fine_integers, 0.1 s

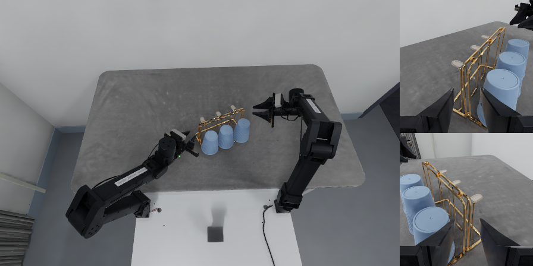R 396 -213 175, 21 92 -33, 97 -23 0, 30. L 280 80 175, 75 -57 -33, -60 -80 0, 32. Camera -150 48 982, 48 0 -88, -3 -100 -1
39633,-21268,17500,-16453,-13044,-11704,2985,27989,8003,17532,21762,-7285,15500,3153

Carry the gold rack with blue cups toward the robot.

39553,-21181,17757,-16369,-12931,-11712,3064,28017,7926,17724,21787,-7263,15472,3188
